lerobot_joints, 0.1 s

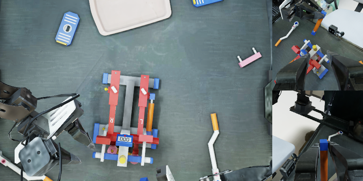R joints 31 5 35 25 -33 -34, -236 2 207, -32 93 -18, 90 36 25, 12. L joints 4 -21 33 -54 47 82, -102 102 257, -56 -60 -56, -67 74 -12, 32. Camera 3 6 871, 3 -2 -100, 0 -100 2
{"right_j1.pos": 30.9, "right_j2.pos": 5.0, "right_j3.pos": 34.7, "right_j4.pos": 25.0, "right_j5.pos": -32.6, "right_j6.pos": -34.1, "right_grip.pos": 21, "left_j1.pos": 3.6, "left_j2.pos": -20.9, "left_j3.pos": 33.3, "left_j4.pos": -54.0, "left_j5.pos": 46.7, "left_j6.pos": 81.7, "left_grip.pos": 54}

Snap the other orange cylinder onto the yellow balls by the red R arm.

{"right_j1.pos": 28.3, "right_j2.pos": 6.3, "right_j3.pos": 31.8, "right_j4.pos": 26.3, "right_j5.pos": -39.4, "right_j6.pos": -33.1, "right_grip.pos": 0, "left_j1.pos": 3.6, "left_j2.pos": -20.9, "left_j3.pos": 33.3, "left_j4.pos": -54.0, "left_j5.pos": 46.7, "left_j6.pos": 81.7, "left_grip.pos": 53}
